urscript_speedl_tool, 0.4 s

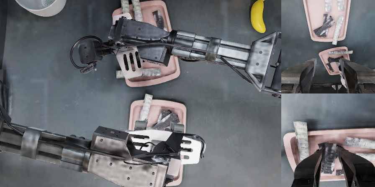R -45 830 149, 1 100 0, -19 0 98, 21. L 15 673 -35, 3 96 26, -100 0 10, 46. Camera 854, -3 100 5, 100 3 0

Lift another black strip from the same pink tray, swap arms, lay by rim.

speedl(in_tool([-0.002, -0.003, -0.052, 0.00, 0.00, 0.06]), a=5) # right
rq_move(198) # right
speedl(in_tool([0.000, 0.000, 0.000, 0.00, 0.00, 0.00]), a=5) # left
rq_move(69) # left
